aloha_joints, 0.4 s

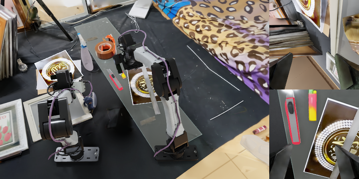R joints 27 119 100 -39 1 3, 443 -5 112, 47 23 -85, 40 -92 -2, 86. L joints 11 73 31 4 -14 92, 327 370 122, 71 39 -59, -61 -9 -78, 87. Camera -415 -24 1040, 61 -1 -79, -2 -100 0
[0.196, 1.271, 0.540, 0.073, -0.247, 1.602, 0.99, 0.478, 2.076, 1.738, -0.678, 0.018, 0.059, 0.99]

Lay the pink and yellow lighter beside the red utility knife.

[0.196, 1.271, 0.540, 0.073, -0.247, 1.602, 1.00, 0.484, 2.032, 1.698, -0.657, 0.049, 0.075, 1.00]
